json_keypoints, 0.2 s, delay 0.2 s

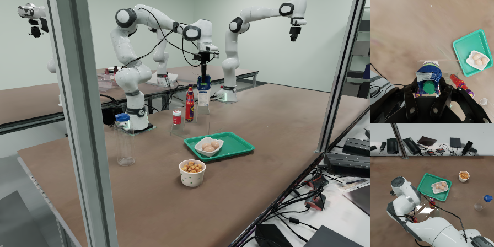R 255 360 313, 0 -1 -100, 69 -73 1, 52. Camera 1285 -834 614, -66 66 -36, 71 71 1
{"arm": {"points": [254.1, 361.5, 432.8, 229.9, 386.1, 312.4, 279.1, 334.1, 313.2]}}

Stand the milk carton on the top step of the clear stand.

{"arm": {"points": [254.1, 364.0, 433.6, 230.1, 389.4, 313.5, 279.0, 338.1, 313.8]}}
